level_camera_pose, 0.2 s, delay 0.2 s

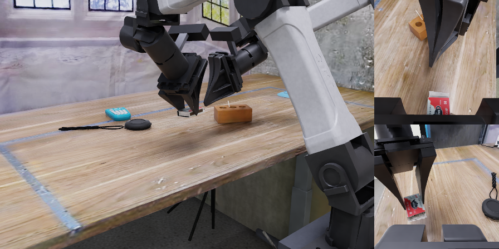R 51 228 917, -79 38 -48, -50 5 86, 0. L 1 225 832, 45 72 53, 81 -7 -59, 34. Camera 321, 0 30 95, 100 0 0
R513557479421538452450505586000 L500556458545572553581493441034

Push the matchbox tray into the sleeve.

R512558477422537449446504584000 L502554458547571552578494437029
